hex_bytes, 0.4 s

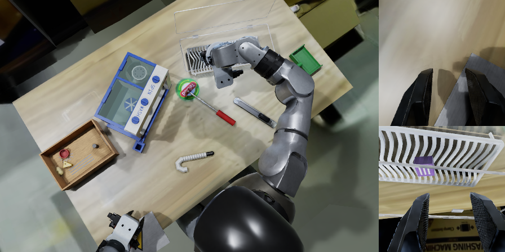R 62 753 334, -15 90 40, -94 -1 -34, 39. L -148 805 -132, 30 79 54, 87 0 -49, 31. Camera 835, 0 99 16, 100 0 0

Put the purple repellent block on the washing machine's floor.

84F6C089D7AD81173D8358008008008008008009B8
